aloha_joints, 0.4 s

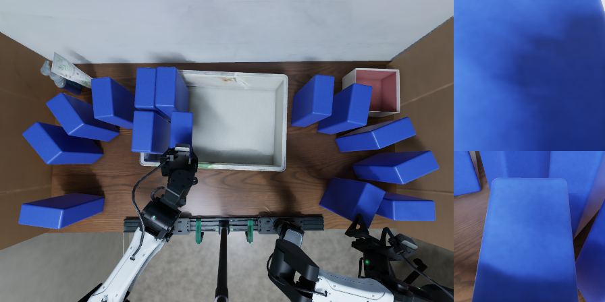R joints -105 64 60 -70 -57 -69, 83 -481 265, 76 -38 -53, -45 -89 -2, 93. L joints -33 66 52 -26 -30 -9, 330 144 239, 83 8 -56, -5 -98 -20, 68. Camera 289 -12 867, 6 0 -100, -1 -100 0
[-0.577, 1.160, 0.915, -0.454, -0.522, -0.155, 0.73, -1.837, 1.116, 1.056, -1.224, -0.991, -1.211, 1.00]

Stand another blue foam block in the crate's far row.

[-0.559, 1.142, 0.886, -0.419, -0.531, -0.147, 0.60, -1.837, 1.116, 1.056, -1.224, -0.991, -1.211, 1.00]
